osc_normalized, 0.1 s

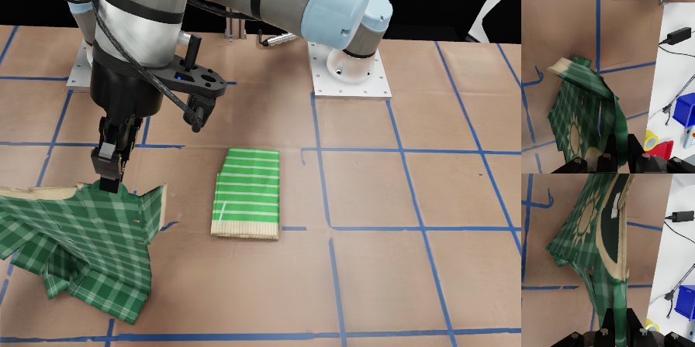R 625 -382 411, 44 1 -90, 89 14 43, 12. L 642 -152 407, 42 -31 -85, 90 2 43, 11. Camera 860 6 810, -50 7 -86, 3 100 7

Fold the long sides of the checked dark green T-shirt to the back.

[0.027, 0.009, 0.017, 0.013, -0.009, -0.022, 1.00, 0.021, 0.015, 0.016, 0.001, -0.009, 0.009, 1.00]
